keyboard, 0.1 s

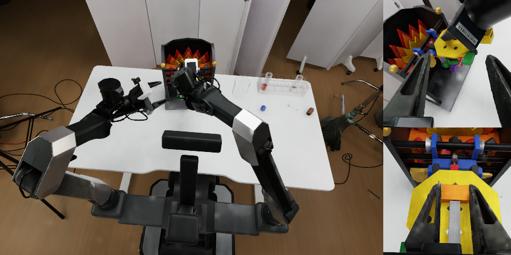R 1 633 571, -6 49 87, 100 0 7, 28. L -96 587 480, 80 18 56, 47 38 -80, 58. Camera 902, 1 87 50, 100 -1 0

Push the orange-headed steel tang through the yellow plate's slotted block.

R> d1 s3 x28
